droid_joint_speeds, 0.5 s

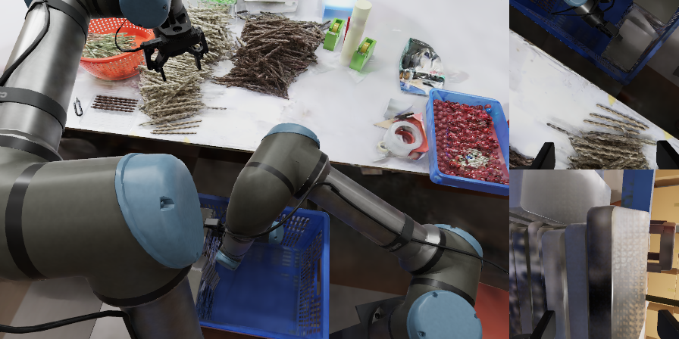R joints -40 -163 -97 -129 -103 81, 476 155 -311, 36 82 -45, 17 42 89, 87. L joints -95 -114 -64 -91 90 -200, 656 115 300, 0 0 -100, -27 96 0, 88. Camera 11 48 844, 52 -10 -85, -18 -98 0

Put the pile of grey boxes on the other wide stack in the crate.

[-0.03, 0.09, -0.15, 0.18, -0.04, 0.01, 0.00, 0.00, 0.00, 0.00, 0.00, 0.00, 0.00, 0.00]
